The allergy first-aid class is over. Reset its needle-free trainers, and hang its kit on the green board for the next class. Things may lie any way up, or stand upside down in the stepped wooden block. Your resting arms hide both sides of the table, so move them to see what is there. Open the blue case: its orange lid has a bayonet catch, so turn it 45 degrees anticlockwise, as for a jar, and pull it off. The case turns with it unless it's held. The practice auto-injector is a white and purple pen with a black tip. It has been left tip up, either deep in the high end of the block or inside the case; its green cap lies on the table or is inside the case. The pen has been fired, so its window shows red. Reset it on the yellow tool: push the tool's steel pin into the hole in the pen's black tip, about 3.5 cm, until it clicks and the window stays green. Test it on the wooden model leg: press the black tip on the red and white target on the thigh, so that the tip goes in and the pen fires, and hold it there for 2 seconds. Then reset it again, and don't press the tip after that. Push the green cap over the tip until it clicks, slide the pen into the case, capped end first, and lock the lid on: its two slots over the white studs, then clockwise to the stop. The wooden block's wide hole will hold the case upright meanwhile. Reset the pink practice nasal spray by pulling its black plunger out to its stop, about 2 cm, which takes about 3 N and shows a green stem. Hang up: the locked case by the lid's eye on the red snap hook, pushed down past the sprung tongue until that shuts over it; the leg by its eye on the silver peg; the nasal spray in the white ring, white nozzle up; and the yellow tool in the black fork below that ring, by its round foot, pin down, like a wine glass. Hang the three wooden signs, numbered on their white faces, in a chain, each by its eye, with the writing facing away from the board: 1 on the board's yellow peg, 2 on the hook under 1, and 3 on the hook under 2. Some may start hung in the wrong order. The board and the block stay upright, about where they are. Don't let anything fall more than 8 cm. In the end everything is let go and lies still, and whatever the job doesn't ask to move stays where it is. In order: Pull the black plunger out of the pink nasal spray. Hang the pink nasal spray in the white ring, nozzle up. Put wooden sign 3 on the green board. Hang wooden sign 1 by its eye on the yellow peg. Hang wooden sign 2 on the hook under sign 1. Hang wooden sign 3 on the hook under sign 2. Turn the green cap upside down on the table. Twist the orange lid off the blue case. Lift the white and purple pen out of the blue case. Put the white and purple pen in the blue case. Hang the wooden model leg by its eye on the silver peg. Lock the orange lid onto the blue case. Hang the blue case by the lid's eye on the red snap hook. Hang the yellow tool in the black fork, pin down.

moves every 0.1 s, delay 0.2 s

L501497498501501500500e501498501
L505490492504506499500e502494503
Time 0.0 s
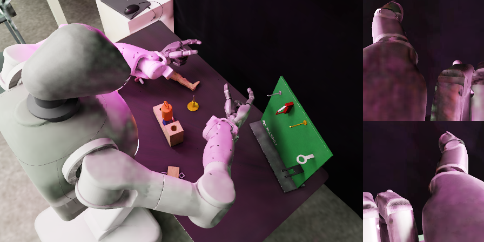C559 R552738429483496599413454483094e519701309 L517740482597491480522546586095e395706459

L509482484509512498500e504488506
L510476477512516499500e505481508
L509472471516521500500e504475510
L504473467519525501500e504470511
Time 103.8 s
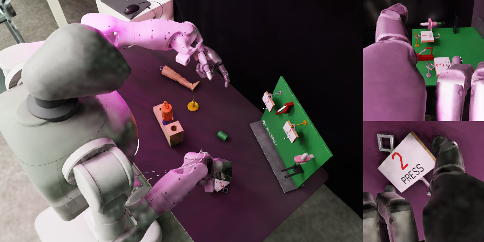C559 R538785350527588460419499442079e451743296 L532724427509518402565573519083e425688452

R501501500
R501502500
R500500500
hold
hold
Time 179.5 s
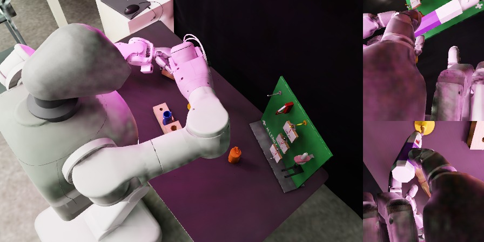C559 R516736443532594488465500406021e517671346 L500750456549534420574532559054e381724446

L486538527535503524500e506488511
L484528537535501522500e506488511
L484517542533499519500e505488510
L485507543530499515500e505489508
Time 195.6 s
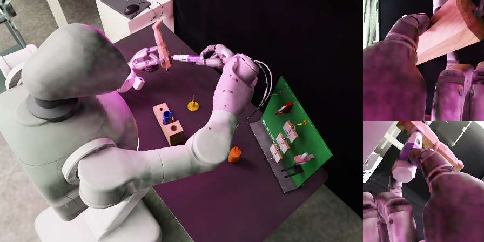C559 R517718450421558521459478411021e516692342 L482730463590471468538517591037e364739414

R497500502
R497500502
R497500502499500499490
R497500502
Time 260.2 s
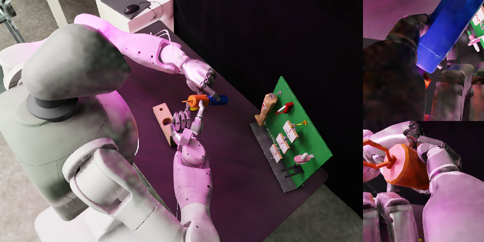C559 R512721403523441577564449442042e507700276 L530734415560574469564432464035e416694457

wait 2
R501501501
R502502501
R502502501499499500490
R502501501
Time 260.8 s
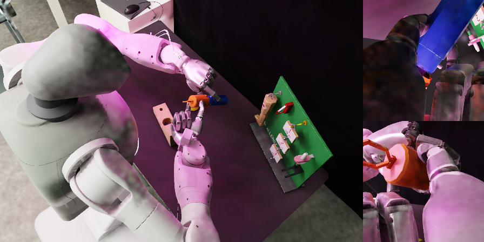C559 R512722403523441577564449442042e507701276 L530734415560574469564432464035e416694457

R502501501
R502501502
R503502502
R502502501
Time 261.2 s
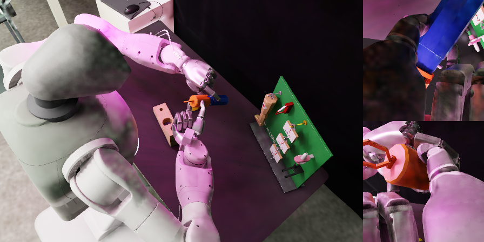C559 R513722404522442578565449443042e507701277 L530734415560574469564432464035e416694457

R502501501
R502502501
R502502501
R503502501
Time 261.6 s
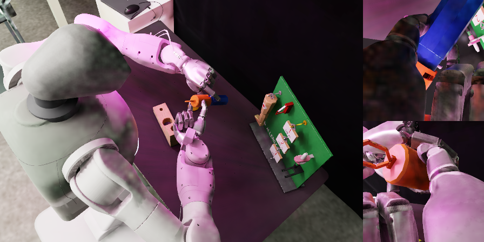C559 R514723405522442578565449443042e507701277 L530734415560574469564432464035e416694457

R502502501
R501502501
R502502501
R502502502
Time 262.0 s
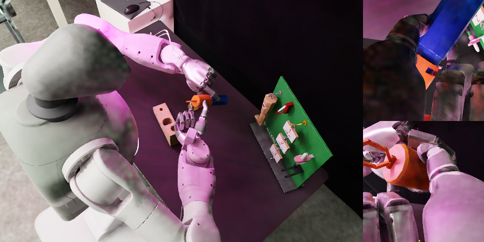C559 R516724405522442578565449443042e507702278 L530734415560574469564432464035e416694457

R502502502
R502502501
R502502501
hold
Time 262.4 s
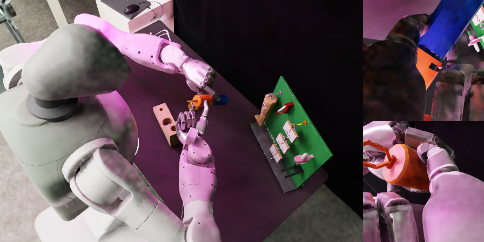C559 R517724406522442578565449443042e507703278 L530734415560574469564432463035e416694457

R501501501
R502502501
R500500500
R500500500
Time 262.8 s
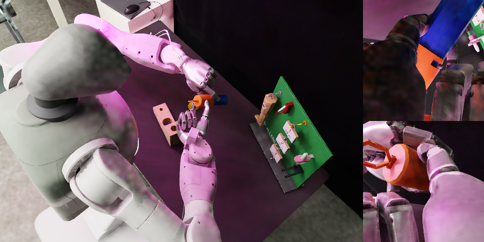C559 R517725406522441578565449443042e508703279 L530734415560574469564432464035e416694457

hold
hold
R501501500502501501490
R501502501503502501490
R501502500506504503490
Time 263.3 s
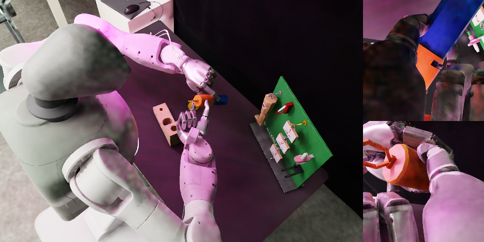C559 R517725406523441577565450443042e507703279 L530734415560574469564432464035e416694457

R501502500509507505490
R500502500510508506490
R500502500511508507490
R500502500511507506490
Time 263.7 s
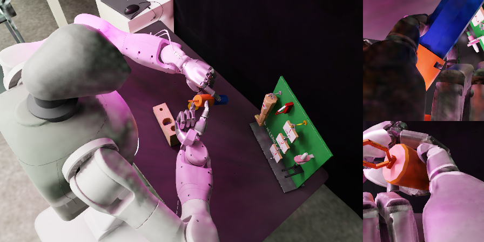C559 R517725406533433566562462431042e506709282 L530734415560574469564432464035e416694457

R501502500510507506490
R501502500510508506490
R500502500511508506490
R500502500511508506490
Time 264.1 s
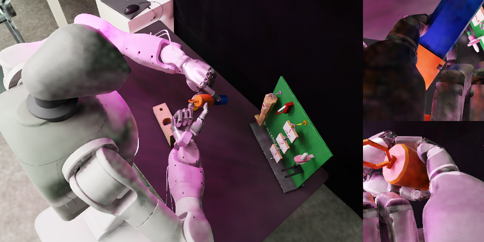C559 R517725406546426550556481420042e502717286 L530734415560574469564432464035e416694457

R501502501510508507490
R501502501508506506490
R501503500506505504490
R501503500506505504490
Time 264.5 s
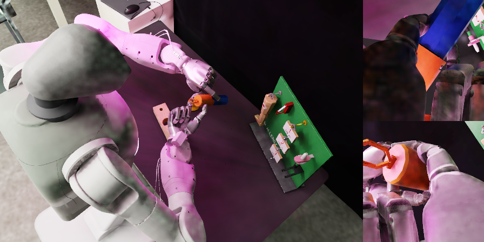C559 R517725406556424534549497413042e499723291 L530734415560574469564432464035e416694457

R501502500506505504490
R501502500505504504490
R501502500505504503490
R501502501504503503490e486512505
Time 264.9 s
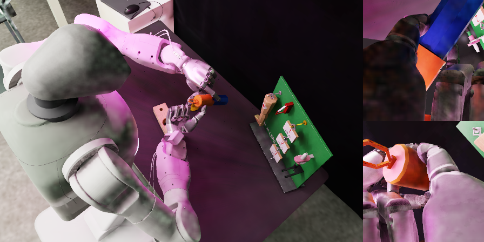C559 R517725406562425521542510410042e495729295 L530734415560574469564432464035e416694457

R501502501503503503490e485511502
R501503500502503502490
R501503500502502502490
R500500500500500500490
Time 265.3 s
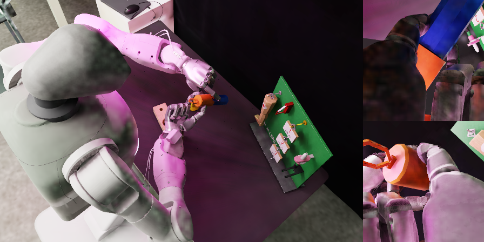C559 R517725406565425514538516409042e491732297 L530734415560574469564432464035e416694457

R500500500500500500490
hold
hold
hold
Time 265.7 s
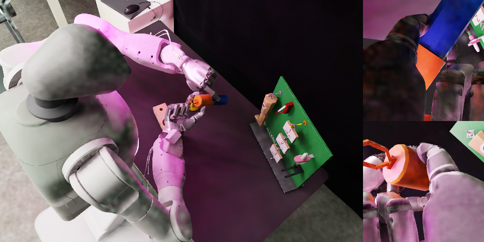C559 R517725406565425513538517409042e490733298 L530734415560574469564432464035e416694457

hold
R500501500500500500517
R500501500500500500517
R500501500500500501512
L501501502
hold
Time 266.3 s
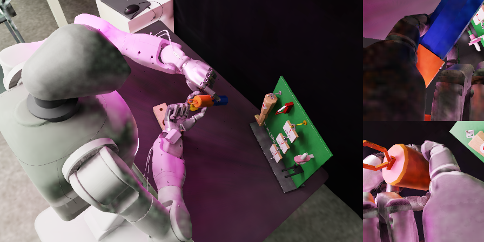C559 R517725406565425512537518409053e490733298 L530734415560574469564432463035e416694457

hold
hold
R500500500500499493500
R499500499500498485500
R499500498500498484500
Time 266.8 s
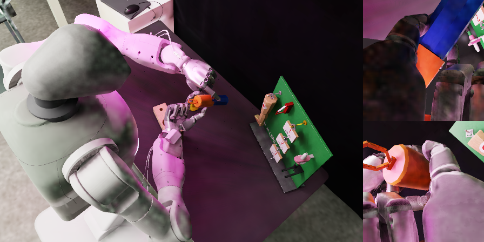C559 R517725406564424513538517409053e490733298 L530734415560574469564432463035e416694457

R499500499500498484500e496503503
R499500499501498484500e495505504
R499501499501498485500
R499499499501498484500
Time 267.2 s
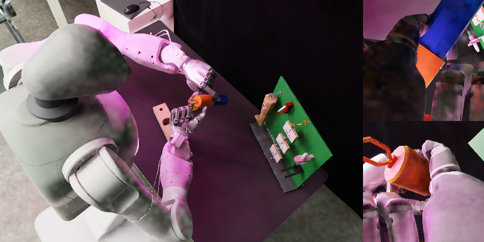C559 R516725405543411514544507410053e491733300 L530734415560574469564432464034e416694457

R499500499500498484500
R499500499500499491460
R500499499500499498460
R499500500500499500461
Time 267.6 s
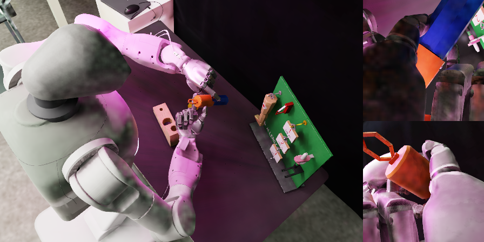C559 R516726405522404515547497412047e493732302 L530734415560574469564432464035e416694457

R499500500501500500461e496503500
R499499500501500500461
hold
hold
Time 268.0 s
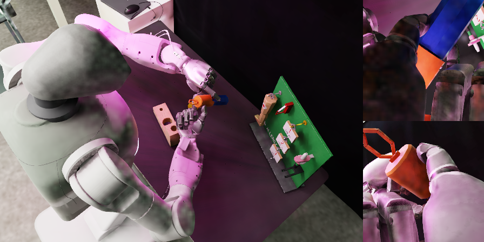C559 R516726405521403514547497412041e492733302 L530734415560574469564432464035e416694457

hold
hold
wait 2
R500498500498498503490 L498500500498499504490
R500495500496497507490 L497500500496498507490
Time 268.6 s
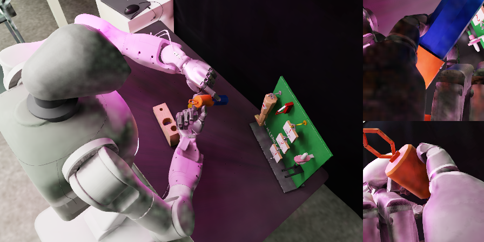C559 R516726405521403514547498412041e492732302 L530734415560574469564432463034e416694457

R500494500495497508490 L497499500496497508490
R500494500495497508490 L497499500496496508490
R500494500495497507490 L497499500496497507490
R501495500495497507490 L497500500496497507490
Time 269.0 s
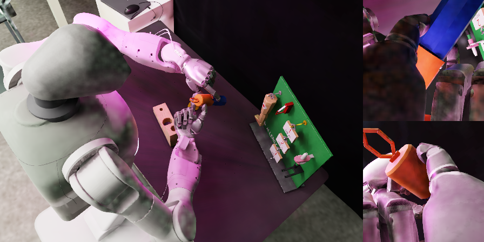C559 R516723405530407521551497414041e493730297 L529734415554578467572437470034e415693457

R501496500496497506490 L497500500496497506490e500493503
R500496500496497505490 L497499500496498506490e500492502
R500496500497498505490 L497499500497498505490
R501497500498498504490 L498500500498498504490
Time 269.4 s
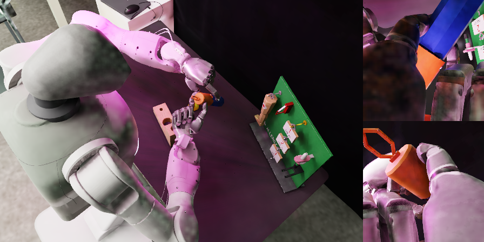C559 R517721405539413530556497417041e495727292 L528734415546581463580444478034e414691458

R501497501497498504490 L499500500497499504490
R501497500497498504490 L498499499497499504490
R501497500497498504490 L498500499497498504490
R501497501496498504490 L498499500497498504490
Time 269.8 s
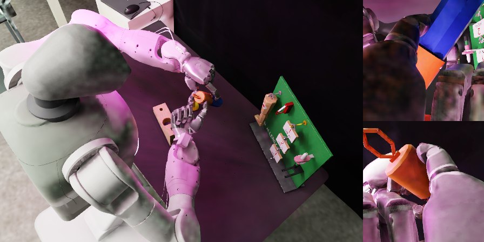C559 R517720405543417534558497419041e496725289 L527733415542582461584449482034e414690459

R501497501496498505490 L498499500497498505490
R501498500498499503490 L498500500498499503490
R500498500498499502490e506493498 L498500499498499502490
R501497501497499504490e507491496 L498499499497498504490
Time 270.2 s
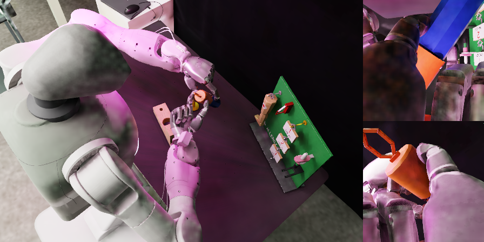C559 R517719405547421539560497420041e497723287 L526733415538583459587453486034e414690459

R502497501496498505490 L498499500496498504490
R501497501496498505490 L498500499496498504490
R501498500498499502490 L499500499498499503525e500495501
L499500500500500501525e501495501
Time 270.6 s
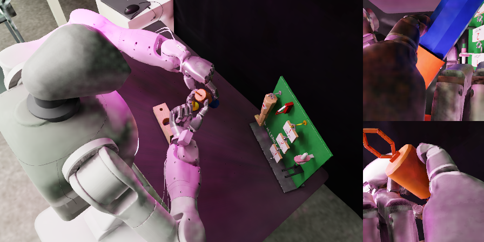C559 R517718406551426544563497422041e499720286 L525733414535582455590457491034e413690459

L500499500501500500519
hold
hold
hold
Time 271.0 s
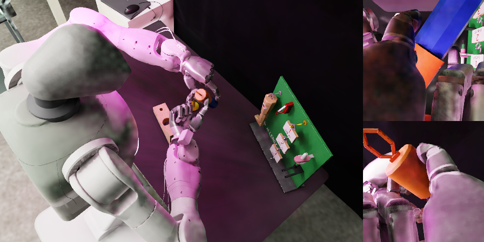C559 R517717406551426545563496423041e499719285 L525733414534583455591458492053e412688460

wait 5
L495489507e493495505
L486467519e481484512
L485462522e479482513
L493482511e489491506
L499497502
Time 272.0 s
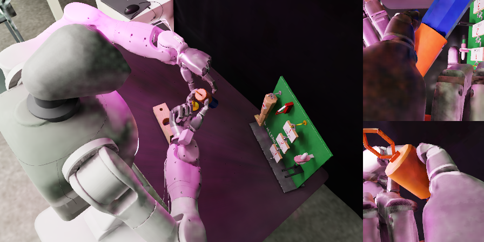C559 R517717406551426545563496423041e499719285 L520722420534583455591458492053e409685462

hold
hold
hold
R515501493499506506490e499498495
R546506474497519517490e497492485
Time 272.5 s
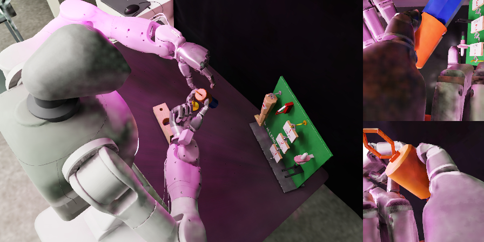C559 R517717406551426545563496423041e499718283 L520722420534583455591459492053e407684463

R561512459494526524490e496487478
R543513466495520519490e497489483
R515506486498508507490e499496494
R502500498
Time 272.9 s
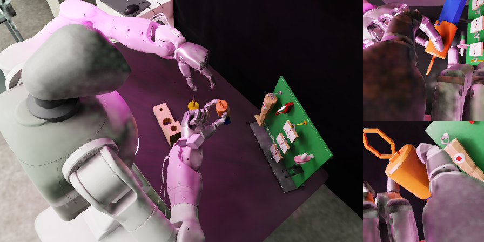C559 R536721394578446531539505408041e498716279 L520722420534583455591458492053e407684463

hold
hold
hold
R505502500499501502490e500500500
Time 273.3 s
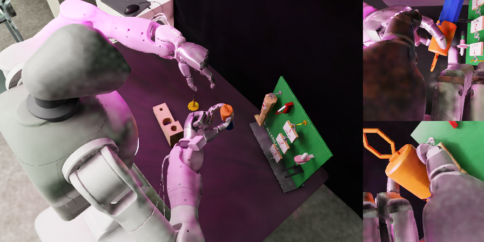C559 R538722392582449528535505406041e498715278 L520722420534583455591458492053e407684463

R519507501496503506490e502500502
R535513502492506512490e504500505
R545516501489507517490e505500507
R548517499488507520490e505501508
R546516497489506522490e506501509
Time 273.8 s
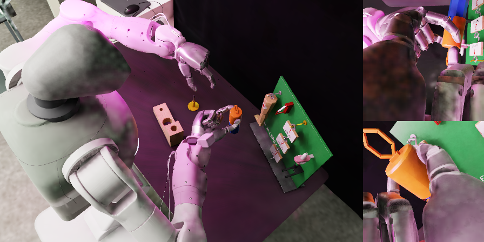C559 R550726392590464526529500404041e499715279 L520722420534583455591458492053e407684463

R539512497491503523490e507500509
R530506497492500521490e507499509
R521500498494498519490e506499508
R514496500497497516490e505500508
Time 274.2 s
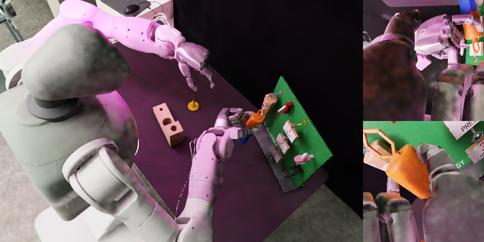C559 R570733391597505524524492403041e502715283 L520722420534583455591458492053e407684463

R508494501499497511490e504500506
R503496500499498506490e502499503
R501498500e501500501
hold
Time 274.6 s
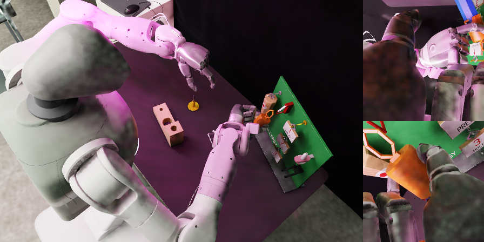C559 R574732391594523527529493404041e504715285 L520722420534583455591458492053e407684463

hold
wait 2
L501514508501497504500e502502499
L501548528503491513500e506505497
L495582547506486523500e511509494
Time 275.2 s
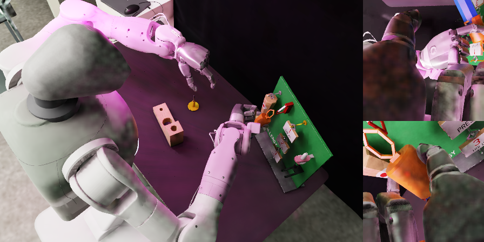C559 R574732391593524527529493405041e504715286 L520723421534583456591459493053e407684463

L486593557509483527500e514511492
L479581553509485524500e512510492
L483550535506491516500e508506495
L493518512503497506500e503503498
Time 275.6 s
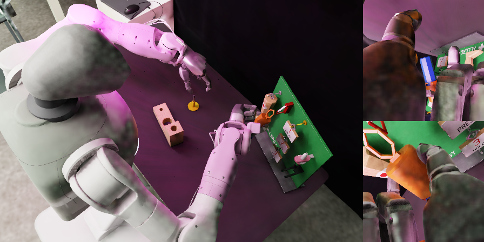C559 R574732391593524527529493405041e504715286 L516756442512595470599491511053e411687461

L499503501
hold
hold
hold
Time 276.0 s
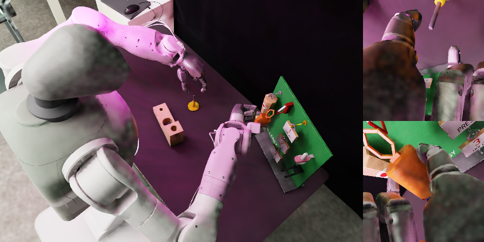C559 R574732391593524527529493405041e504715286 L514764448504597475599500517053e413689460

hold
R501499500
R503499500
R503499500501499500490
R503499501
R503499500
R502498500
R503498500
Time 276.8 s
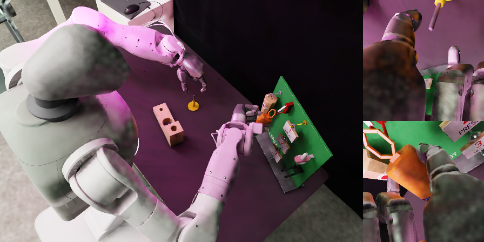C559 R575731391593524528530494405041e504715286 L513765448504597475599500517053e413689460

R503499500
R503499500500499501490
R502499500
hold
